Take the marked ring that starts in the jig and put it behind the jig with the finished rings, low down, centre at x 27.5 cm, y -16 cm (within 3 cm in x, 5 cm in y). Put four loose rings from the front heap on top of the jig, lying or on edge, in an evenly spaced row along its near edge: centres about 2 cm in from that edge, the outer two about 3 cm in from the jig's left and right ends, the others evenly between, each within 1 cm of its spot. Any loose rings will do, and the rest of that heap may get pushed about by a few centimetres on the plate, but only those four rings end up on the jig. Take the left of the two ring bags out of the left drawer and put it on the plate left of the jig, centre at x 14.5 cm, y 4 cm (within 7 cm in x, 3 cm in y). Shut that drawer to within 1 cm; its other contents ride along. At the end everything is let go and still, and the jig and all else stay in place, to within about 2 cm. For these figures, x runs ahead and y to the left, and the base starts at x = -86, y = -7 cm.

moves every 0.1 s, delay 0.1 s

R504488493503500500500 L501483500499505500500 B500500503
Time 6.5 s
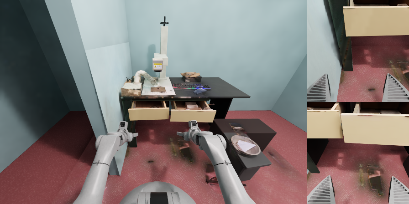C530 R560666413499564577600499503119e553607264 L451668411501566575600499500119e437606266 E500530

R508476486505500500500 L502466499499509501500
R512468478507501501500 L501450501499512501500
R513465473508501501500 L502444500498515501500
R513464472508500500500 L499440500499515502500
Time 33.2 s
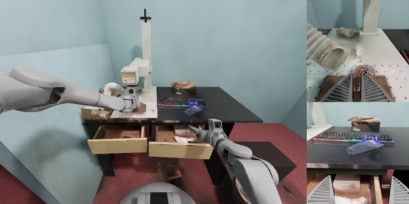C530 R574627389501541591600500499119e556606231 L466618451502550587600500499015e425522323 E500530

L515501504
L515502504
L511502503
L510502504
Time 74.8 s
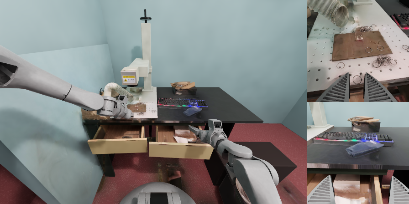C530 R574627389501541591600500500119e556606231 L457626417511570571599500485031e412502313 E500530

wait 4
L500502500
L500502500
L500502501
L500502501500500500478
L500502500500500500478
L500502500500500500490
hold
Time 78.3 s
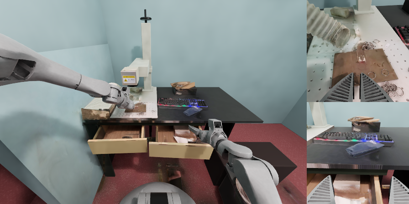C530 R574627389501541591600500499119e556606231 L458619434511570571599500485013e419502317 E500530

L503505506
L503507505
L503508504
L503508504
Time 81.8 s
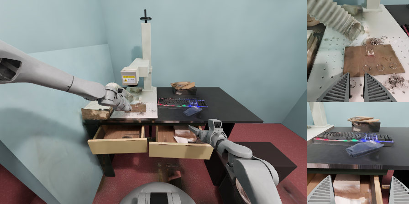C530 R574627389501541591600500499119e556606231 L451619427506570571600500492030e413500313 E500530

L496499498
L497499499500499500500
L497500499
L497501498e494504498
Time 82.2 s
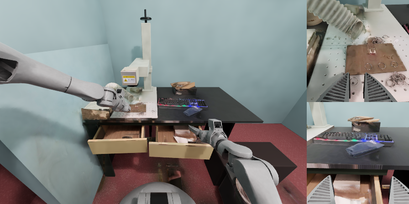C530 R574627389501541591600500499119e556606231 L450619426505570571600500492030e411500312 E500530

L496502497501499500500e493504498
L497503496500498500500
L497502497
L498502498
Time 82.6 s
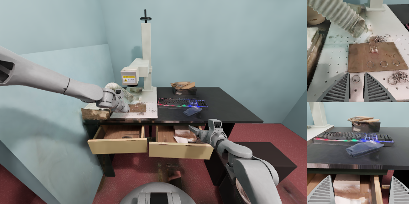C530 R574627389501541591600500499119e556606231 L449620424504570571600501494030e410501311 E500530

L497501498
L497501499
L498499501
L500499502
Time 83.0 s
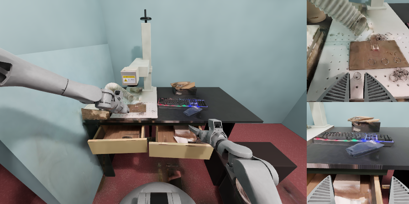C530 R574627389501541591600500499119e556606231 L448621423504570571600500494030e409501311 E500530

L500499502
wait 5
L500502502
L500503503500499499500
L501504504
L502505504
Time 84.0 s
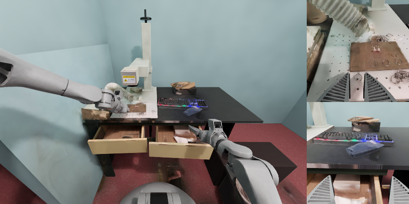C530 R574627389501541591600500499119e556606231 L447621424504569572600500495030e410502312 E500530

L502505503
L502505502
L501504503
L501505503
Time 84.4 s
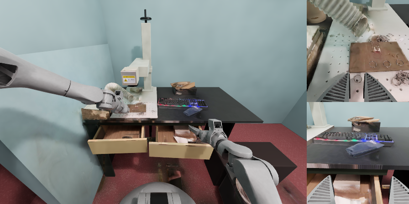C530 R574627389501541591600500499119e556606231 L447622426504569572600500495030e411503313 E500530

L502505503
L502505503
L502505503
L501504501
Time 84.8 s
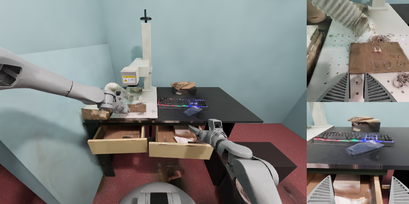C530 R574627389501541591600500499119e556606231 L448623427504569572600500495030e412504314 E500530

L501504501
L501505502
L502505502
L502505501
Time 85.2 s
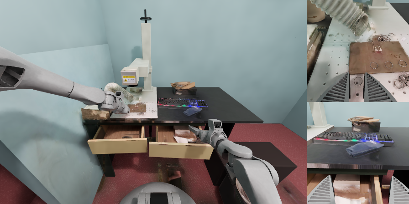C530 R574627389501541591600500499119e556606231 L448625428504569572600500495030e412505314 E500530

L502504500
L501504500
L501503500
L501503500
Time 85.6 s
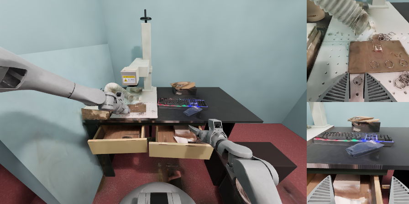C530 R574627389501541591600500499119e556606231 L448626428504569572600500495030e413505315 E500530

L501502500
L501502500
L501503500
L501503500
L501503500
L500500500
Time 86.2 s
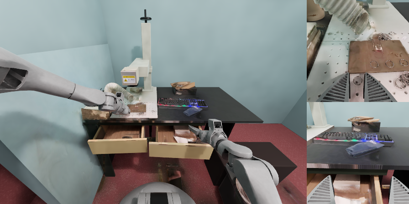C530 R574627389501541591600500499119e556606231 L448626428504569572600500495030e413506315 E500530

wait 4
L500502500
L500502500
L500502500
L500502500500500500478
L500502500500500500478
